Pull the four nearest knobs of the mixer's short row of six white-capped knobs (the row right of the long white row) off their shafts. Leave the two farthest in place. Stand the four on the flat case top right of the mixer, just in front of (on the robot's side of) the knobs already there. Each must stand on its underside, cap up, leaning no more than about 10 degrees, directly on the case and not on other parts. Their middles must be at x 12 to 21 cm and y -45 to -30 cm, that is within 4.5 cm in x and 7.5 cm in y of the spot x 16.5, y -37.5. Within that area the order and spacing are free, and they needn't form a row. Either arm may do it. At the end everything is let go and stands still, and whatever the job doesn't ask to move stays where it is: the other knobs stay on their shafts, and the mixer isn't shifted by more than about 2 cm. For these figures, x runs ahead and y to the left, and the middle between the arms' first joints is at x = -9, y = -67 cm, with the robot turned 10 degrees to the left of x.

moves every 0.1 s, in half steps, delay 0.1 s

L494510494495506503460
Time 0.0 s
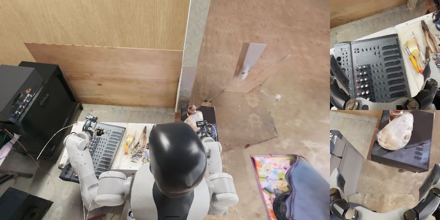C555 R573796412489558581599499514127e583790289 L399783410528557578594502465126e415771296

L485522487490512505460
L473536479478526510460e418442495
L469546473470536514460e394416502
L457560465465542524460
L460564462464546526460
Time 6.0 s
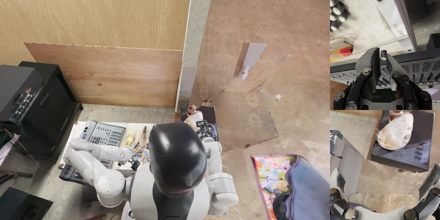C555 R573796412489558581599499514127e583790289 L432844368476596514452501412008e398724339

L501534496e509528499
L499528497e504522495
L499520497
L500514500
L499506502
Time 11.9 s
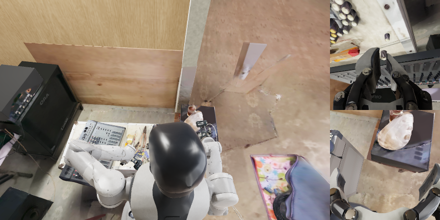C555 R573796412489558581599499514127e583790289 L436842368477596513452501412008e398727339

L515538492
L503532497e511528499
L501528498e508524496
L499520497
L501514498
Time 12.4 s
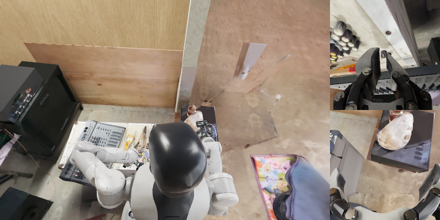C555 R573796412489558581599499514127e583790289 L439851367477596513452500412008e402733340

L502508501
hold
hold
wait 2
L500498500500502500514
L500496500500502500513
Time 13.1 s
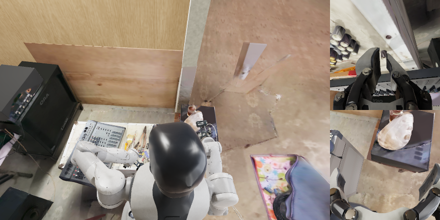C555 R573796412489558581599499514127e583790289 L439852367477596513452500413009e403734340

L501482498500500500510
L498466499
L482448509
L467438519502496501500
L433444533502492501500
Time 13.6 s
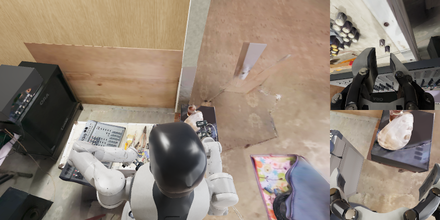C555 R573796412489558581599499514127e583790289 L437845367477596513452500412019e399729338

L411452543502490501500
L387464552501488503500
L379474556501488503500
L371484555501486503500
L372490553501486503500
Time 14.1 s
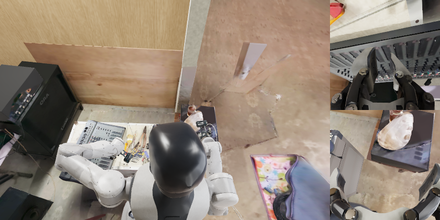C555 R573796412489558581599499514127e583790289 L414836378476597511459501409019e391720331

L370496553501486503500
L370498553499486502500
L379502549499486504500
L391506545501488504500
L412512537501492503500
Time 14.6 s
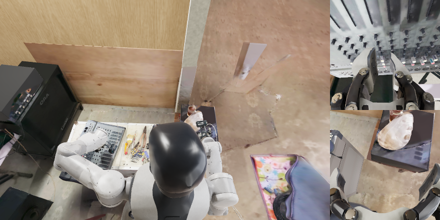C555 R573796412489558581599499514127e583790289 L384836391475597508469501405019e391719331

L424514526499492502500
L448516519
L460518512
L480522504
L490524499
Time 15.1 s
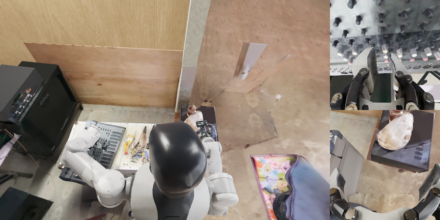C555 R573796412489558581599499514127e583790289 L371840397475596508473501404019e396723337

L497520497
L499514497
L498508499
hold
hold
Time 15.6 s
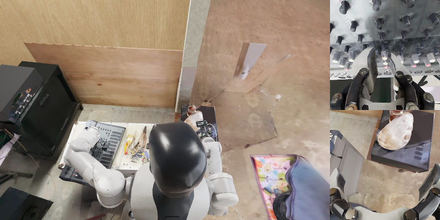C555 R573796412489558581599499514127e583790289 L370843397474596507473500404019e398726338

hold
hold
L501500498500500500481
L501500498500500500481
L500500500500500500491
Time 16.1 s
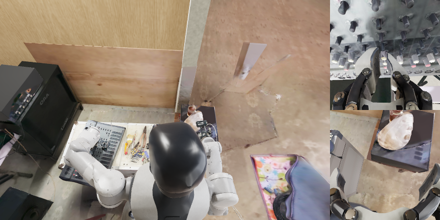C555 R573796412489558581599499514127e583790289 L370844397474596507473500404009e398726338

L500498500500500500493
L500498500500500500493
L500500500500500500493
L500496500
L500494500
L500478500
L500464500
L526460490
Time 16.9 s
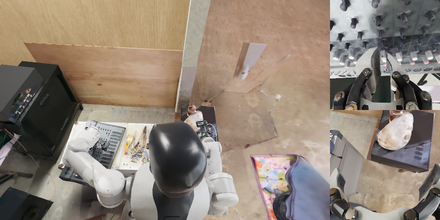C555 R573796412489558581599499514127e583790289 L370840397475596507473500404008e396723336

L555462478501504503493
L597474466501510498493
L618482458499512496493
L632492450499512497493
L636494449501514498493
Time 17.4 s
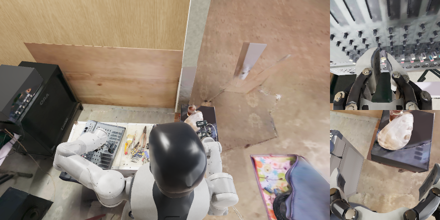C555 R573796412489558581599499514127e583790289 L391834388473596509468500405008e391718331

L640502444499514497493
L636508443499514497493
L637516445499514497493
L637522445499514497493
L623530449499514497493
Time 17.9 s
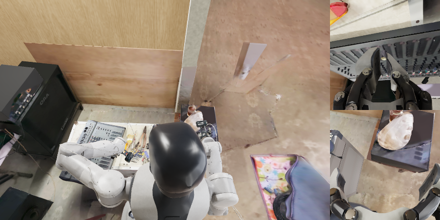C555 R573796412489558581599499514127e583790289 L421835376474596512460500409008e393721333

L610534453498512499493
L583540464498510499493
L568544471501508498493
L533544483
L516542488499504502493
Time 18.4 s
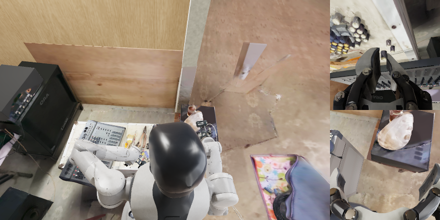C555 R573796412489558581599499514127e583790289 L444844367477596514452501412008e402731341

L503534497
L503528499
L498520499
L498514499
L500508500
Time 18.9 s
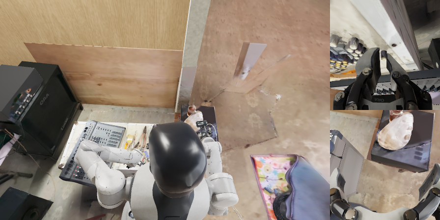C555 R573796412489558581599499514127e583790289 L445851366476596514451500413008e406736342

hold
hold
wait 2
L500500500500500500514
L500498500500500500513
L500482500500500500509
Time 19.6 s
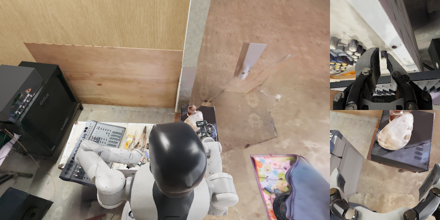C555 R573796412489558581599499514127e583790289 L445852366476596514451500413014e406736342

L500466500
L479446512500498500500
L464434522501496498500
L428440542503492499500
L405452553500490500500
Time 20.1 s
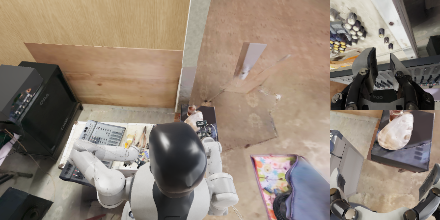C555 R573796412489558581599499514127e583790289 L439842368476596513453500412019e400729340

L380466564501486503500
L372474572502486501500e465470464
L366482570502486501500
L366486570501486503500
L367492568501486503500
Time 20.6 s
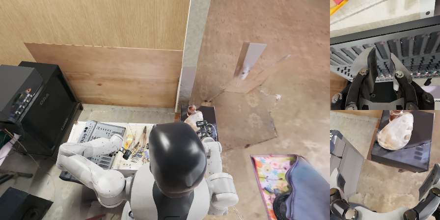C555 R573796412489558581599499514127e583790289 L411836383476597510461500408019e392721332

L365498568501484503500
L373504560501486504500
L385504556501488504500
L407508546501490503500
L421512536501492503500
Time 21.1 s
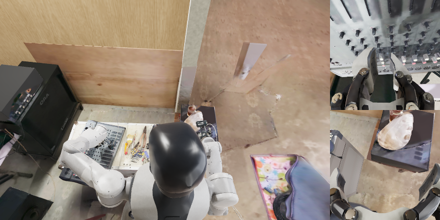C555 R573796412489558581599499514127e583790289 L382836399475596508471500404019e395722336

L444516524
L459518516
L479522508
L491524501
L497518497
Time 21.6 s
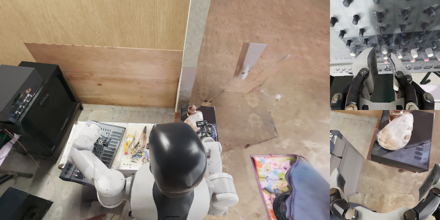C555 R573796412489558581599499514127e583790289 L371841404474596508473501404019e401727341

L499514497
L498506499e510500509
Le508498509
L496498501
hold
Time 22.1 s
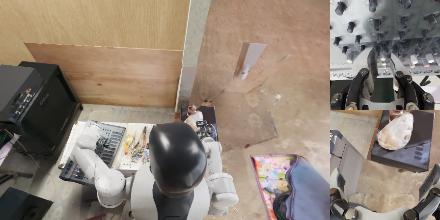C555 R573796412489558581599499514127e583790289 L371844403474596507473500404019e403729343

hold
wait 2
L499498502500498500481
L499498502500498500481
L500500500500500500492
L500500500500500500493
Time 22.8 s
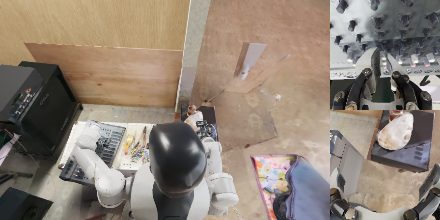C555 R573796412489558581599499514127e583790289 L371843404474596508474500404008e403729343

L500500500500500500493
L500500500500500500493
L500496500
L500494500
L500480500
L500466500
L527462488
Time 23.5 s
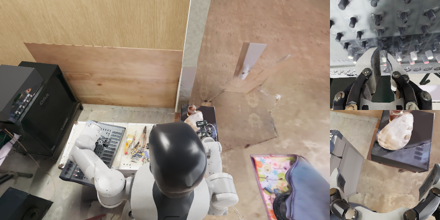C555 R573796412489558581599499514127e583790289 L371841403474596507474500404008e402727342

L552464477500504500493
L590476462499508496493
L607482455501510496493
L620490446499512497493
L625494444499512497493e489484488
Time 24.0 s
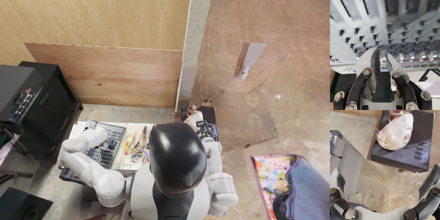C555 R573796412489558581599499514127e583790289 L387834395473596509470500405008e394718335

L628498442499512496493e497492497
L622502441499512497493
L620508440499512497493
L624512441499512497493
L625520439499512497493
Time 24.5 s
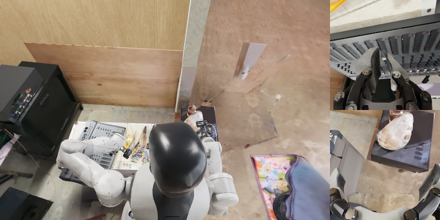C555 R573796412489558581599499514127e583790289 L417834381474596511461500408008e394718336

L625524439499512497493
L611530443498512499493
L598534450498510499493
L574540459498508499493e537556516
L559544468499508497493e531554508
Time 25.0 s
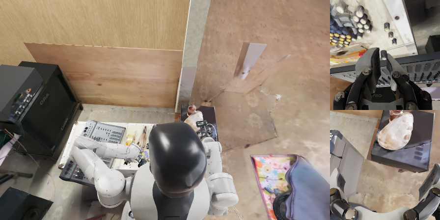C555 R573796412489558581599499514127e583790289 L444841369476596513453500412008e403727343

L533542481
L518538489
L506532496
L501528496
L498520499
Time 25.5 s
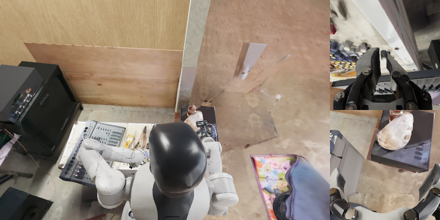C555 R573796412489558581599499514127e583790289 L450850365477596514451501413008e408736345

L498514499
L501508498
L501504498
hold
hold
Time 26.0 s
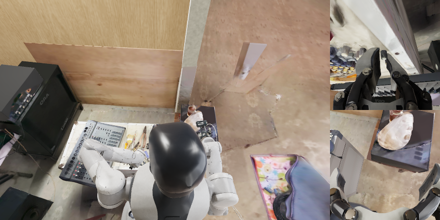C555 R573796412489558581599499514127e583790289 L450852365477596513451500413008e409737345

hold
L501500498500500500514
L501498498500500500512
L501484498500500500510
L500470500
L499446504
L501426504
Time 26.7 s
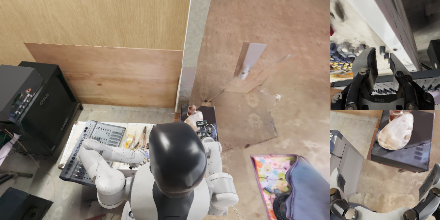C555 R573796412489558581599499514127e583790289 L450848364476596513451500413019e408735344

L503422505
L503428505
L501446503e480480489
L501464504e486488491
L502484501
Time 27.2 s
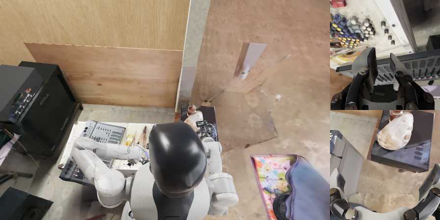C555 R573796412489558581599499514127e583790289 L450833365477596513451500413019e402727343

L499492502
L499496502
hold
hold
hold
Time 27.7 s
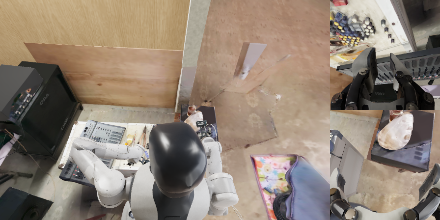C555 R573796412489558581599499514127e583790289 L450831365477596513451500413019e402727342

hold
hold
hold
hold
hold
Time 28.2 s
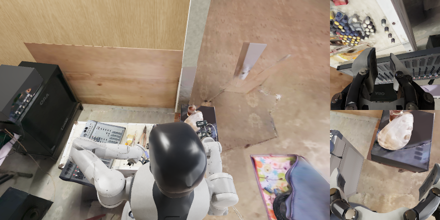C555 R573796412489558581599499514127e583790289 L450831365477596513451500413019e402727342

hold
hold
hold
hold
hold
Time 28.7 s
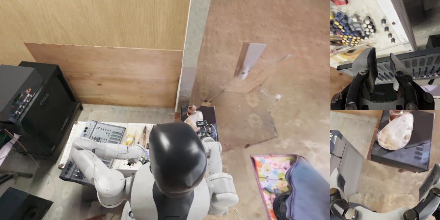C555 R573796412489558581599499514127e583790289 L450831365477596513451500413019e402726342

done
